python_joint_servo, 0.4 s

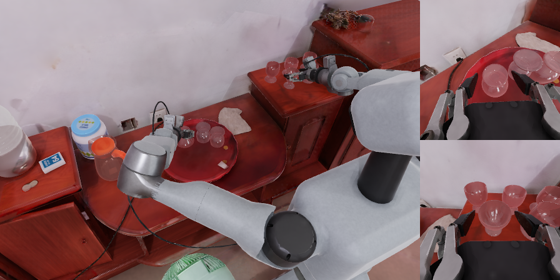R joints -135 -25 84 91 106 -5 18, 712 -365 214, 87 6 -50, 7 -100 0, 87. L joints 142 50 -72 -75 -104 0 10, 704 191 79, 61 -44 -65, -59 -81 0, 74. Camera -151 453 1053, 59 -27 -76, -42 -91 0
right.servo_j([-2.362, -0.433, 1.472, 1.595, 1.844, -0.091, 0.309])
right.gripper.move(0.087)
left.servo_j([2.486, 0.866, -1.256, -1.311, -1.807, 0.000, 0.176])
left.gripper.move(0.074)

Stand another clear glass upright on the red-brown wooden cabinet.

right.servo_j([-2.278, -0.281, 1.487, 1.733, 1.839, -0.149, 0.283])
right.gripper.move(0.088)
left.servo_j([2.504, 0.888, -1.261, -1.280, -1.811, -0.003, 0.187])
left.gripper.move(0.040)
